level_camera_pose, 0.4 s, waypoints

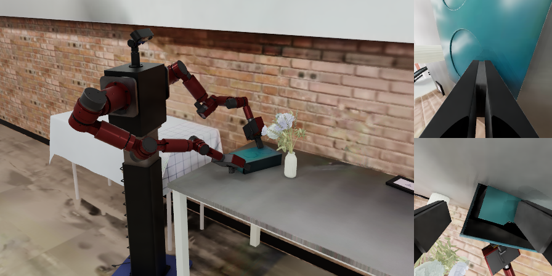R 178 815 1800, 70 54 46, -66 27 70, 78. L 297 772 1989, 31 79 -54, -39 62 69, 0. Camera 856, 0 34 94, 100 0 0
R544704700570554546434527570078 L574693747531579446461562569000

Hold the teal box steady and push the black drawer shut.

L574692747531579446461562569014
